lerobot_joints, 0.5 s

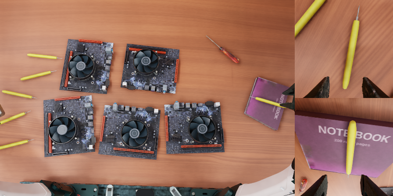R joints -39 120 94 -67 -18 64, 331 -454 83, 15 28 -95, -96 25 -8, 35. L joints 55 111 76 -58 18 114, 231 503 67, 24 -21 -95, -83 -55 -9, 34. Camera 148 1 863, 21 0 -98, 4 -100 1
{"right_j1.pos": -39.1, "right_j2.pos": 120.0, "right_j3.pos": 94.0, "right_j4.pos": -67.3, "right_j5.pos": -17.9, "right_j6.pos": 64.0, "right_grip.pos": 38, "left_j1.pos": 55.4, "left_j2.pos": 110.7, "left_j3.pos": 76.0, "left_j4.pos": -57.6, "left_j5.pos": 17.7, "left_j6.pos": 114.2, "left_grip.pos": 38}

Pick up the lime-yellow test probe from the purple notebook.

{"right_j1.pos": -38.9, "right_j2.pos": 125.2, "right_j3.pos": 92.4, "right_j4.pos": -65.7, "right_j5.pos": -17.8, "right_j6.pos": 64.6, "right_grip.pos": 38, "left_j1.pos": 53.6, "left_j2.pos": 117.3, "left_j3.pos": 75.4, "left_j4.pos": -55.5, "left_j5.pos": 17.4, "left_j6.pos": 114.4, "left_grip.pos": 38}
